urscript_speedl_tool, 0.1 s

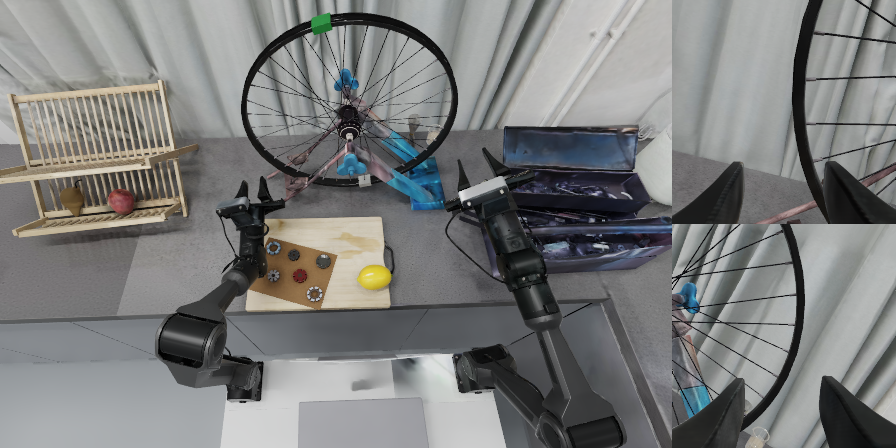R 260 528 454, -20 -10 98, 87 -47 13, 42. L -222 711 540, -6 -11 99, 97 -26 3, 43. Camera 904, -1 86 51, 100 2 0

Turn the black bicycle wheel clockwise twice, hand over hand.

speedl(in_tool([0.089, 0.023, 0.245, -0.05, 0.17, -0.42]), a=5) # right
rq_move(147) # right
speedl(in_tool([-0.083, -0.011, 0.068, 0.11, 0.09, -0.04]), a=5) # left
rq_move(148) # left
